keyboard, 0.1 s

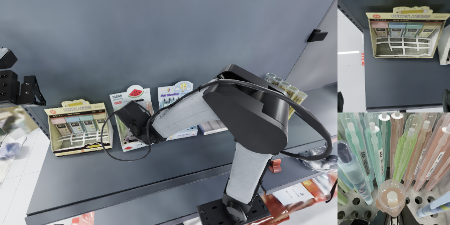R -118 479 425, -26 62 74, 95 1 32, 9. L -359 245 281, -12 87 47, 97 1 23, 98. Camera 562, 0 69 72, 100 0 0

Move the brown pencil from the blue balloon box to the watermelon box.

R> f2 x5
